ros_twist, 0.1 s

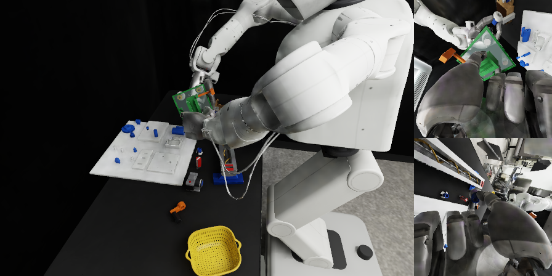R 406 -36 199, -62 39 -68, -78 -27 57, 15, tips -42 -83 195, -41 -106 195, -24 -78 97, -5 -82 91, 16 -87 80. L 425 102 264, 12 -92 -36, 90 26 -35, 36, tips -47 72 198, -46 119 198, -25 77 99, -5 79 94, 14 83 85. Camera 247 833 733, 15 -78 -61, -98 -19 0

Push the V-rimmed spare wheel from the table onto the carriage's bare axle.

right_twist: {linear: {x: 0.141, y: 0.060, z: 0.027}, angular: {x: 0.92, y: 0.83, z: -0.89}}
right_gripper: {position: 0.000}
right_thumb: {thumb_x: 0.000, thumb_y: 0.000, thumb_z: 0.000}
right_index: {index_x: 0.000, index_y: 0.000, index_z: 0.000}
right_middle: {middle_x: 0.000, middle_y: 0.000, middle_z: 0.000}
right_ring: {ring_x: 0.000, ring_y: 0.000, ring_z: 0.000}
right_little: {little_x: 0.000, little_y: 0.000, little_z: 0.000}
left_twist: {linear: {x: 0.000, y: 0.000, z: 0.000}, angular: {x: 0.00, y: 0.00, z: 0.00}}
left_gripper: {position: 0.000}
left_thumb: {thumb_x: 0.000, thumb_y: 0.000, thumb_z: 0.000}
left_index: {index_x: 0.000, index_y: 0.000, index_z: 0.000}
left_middle: {middle_x: 0.000, middle_y: 0.000, middle_z: 0.000}
left_ring: {ring_x: 0.000, ring_y: 0.000, ring_z: 0.000}
left_little: {little_x: 0.000, little_y: 0.000, little_z: 0.000}
